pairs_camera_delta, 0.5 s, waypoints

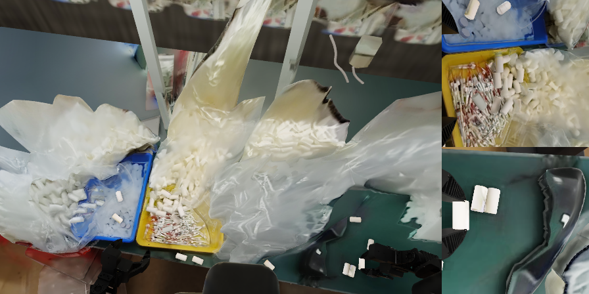R 514 419 1147, -34 37 86, 24 -85 46, 33. L -290 334 1114, 25 -41 88, 95 28 -14, 94. Camera 1252, 0 -49 -87

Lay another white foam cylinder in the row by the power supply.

R: position x=-3 y=+27 z=-21 rotation rx=-0.1 ry=+3.6 rz=+9.4 grip=-1
